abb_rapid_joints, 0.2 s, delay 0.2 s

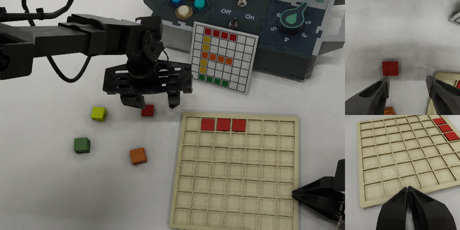R joints 9 43 67 -54 -67 -21, 190 -93 18, 23 81 -54, 96 -28 -1, 0. L joints -21 26 23 1 39 -22, 352 159 36, 1 0 -100, 0 -100 0, 47. Camera 0 4 729, 42 16 -89, 7 -99 -14
T_ROB_R: MoveAbsJ [9.3,43.3,67.4,-53.7,-67.0,-20.7], vmax, fine, tool0;
T_ROB_R: g_MoveTo 0.0;
T_ROB_L: MoveAbsJ [-20.8,25.9,23.4,0.6,39.2,-21.9], vmax, fine, tool0;
T_ROB_L: g_MoveTo 47.1;

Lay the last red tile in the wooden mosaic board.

T_ROB_R: MoveAbsJ [9.5,43.3,67.2,-53.3,-66.3,-20.6], vmax, fine, tool0;
T_ROB_L: MoveAbsJ [-17.0,27.0,24.9,0.2,37.1,-18.8], vmax, fine, tool0;
T_ROB_L: g_MoveTo 48.1;
